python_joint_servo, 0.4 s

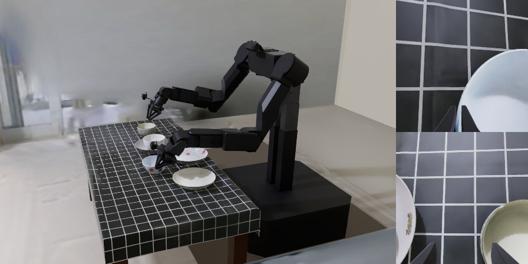R joints -23 31 4 -83 -35 -1 69, 530 -376 132, 59 6 -81, 0 -100 -8, 41. L joints 34 -1 -13 61 23 12 -55, 614 114 56, 59 -22 -78, -1 -96 27, 4. Camera 996 1682 808, -33 -88 -34, -94 35 0
right.servo_j([-0.410, 0.536, 0.071, -1.452, -0.618, -0.015, 1.212])
right.gripper.move(0.041)
left.servo_j([0.590, -0.016, -0.229, 1.073, 0.405, 0.205, -0.967])
left.gripper.move(0.004)

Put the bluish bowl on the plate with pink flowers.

right.gripper.move(0.042)
left.servo_j([0.598, -0.017, -0.233, 1.138, 0.387, 0.241, -1.043])
left.gripper.move(0.000)
